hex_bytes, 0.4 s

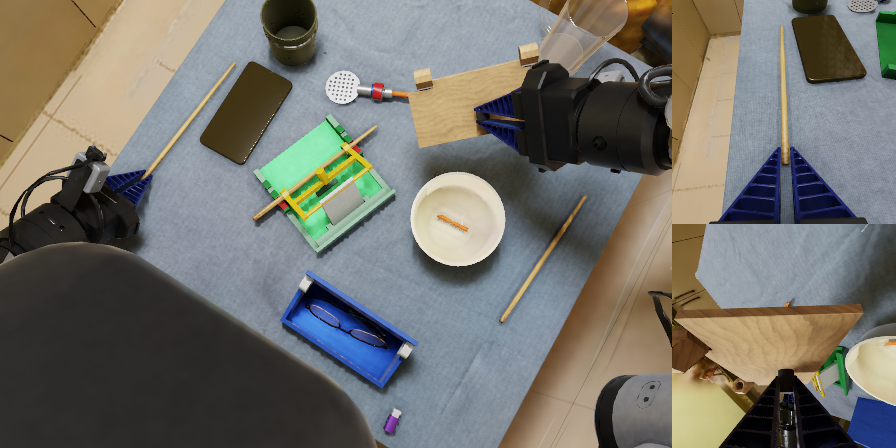R 187 716 262, -52 76 39, 26 58 -78, 15. L -297 894 227, 47 58 66, 82 0 -58, 12. Camera 904, 0 99 17, 100 0 0

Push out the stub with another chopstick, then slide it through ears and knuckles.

800800800800800800FFF80B802801800800800FFF
